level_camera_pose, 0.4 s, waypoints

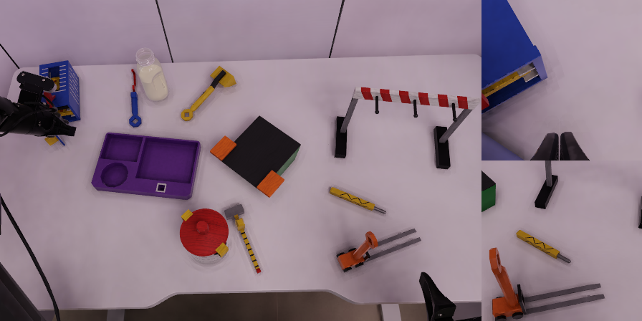R 289 591 108, -13 49 86, 99 2 14, 100. L -419 785 479, 15 89 43, 94 0 -33, 0. Camera 850, -3 90 44, 100 3 0
R572648277487549586599502514100 L395696370515589543594500467000

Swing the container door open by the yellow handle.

L388696363505588547599500488000
